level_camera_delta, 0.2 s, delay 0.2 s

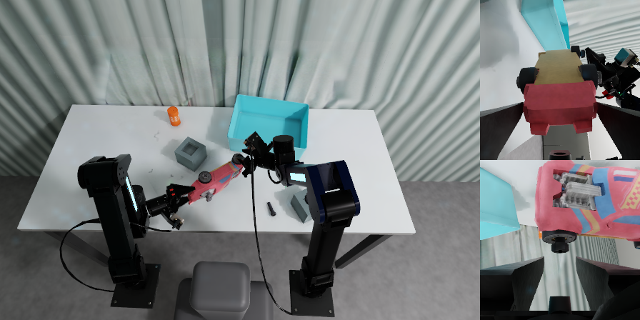R 25 819 550, -75 43 49, -59 -12 -80, 38. L -151 873 423, 87 17 46, 23 -97 -8, 91. Camera 1003, 2 84 54, 100 -2 0

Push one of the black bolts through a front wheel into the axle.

R499501501496491479501 L500500500500500500462
